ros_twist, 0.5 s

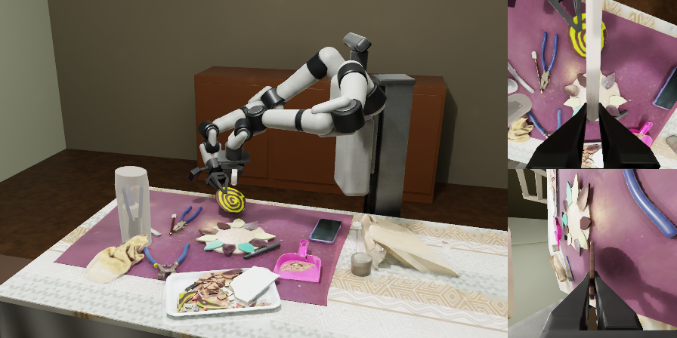R 453 -4 74, -27 76 -59, 30 -52 -80, 6. L 427 162 186, 0 -25 -97, -99 10 -2, 18. Camera 537 1797 820, -10 -93 -34, -99 11 0

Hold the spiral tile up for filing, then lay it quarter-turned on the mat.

right_twist: {linear: {x: 0.003, y: 0.002, z: -0.022}, angular: {x: -0.05, y: 0.12, z: -0.02}}
right_gripper: {position: 0.000}
left_twist: {linear: {x: 0.000, y: 0.000, z: 0.000}, angular: {x: 0.00, y: 0.00, z: 0.00}}
left_gripper: {position: 0.005}
